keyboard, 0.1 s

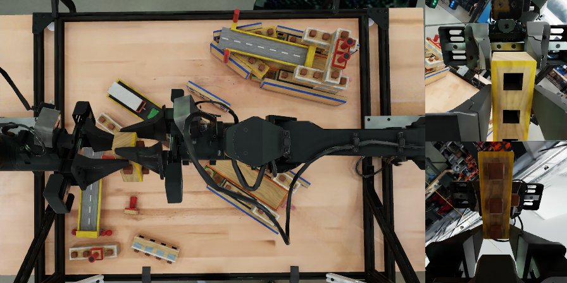R -130 446 8, -100 -6 0, 4 -60 -80, 31. L -141 468 -9, 100 7 0, 4 -62 -79, 32. Camera 851, 0 100 2, 100 0 0

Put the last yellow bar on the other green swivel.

R> f1 s1 i1 x31 L> r1 x32
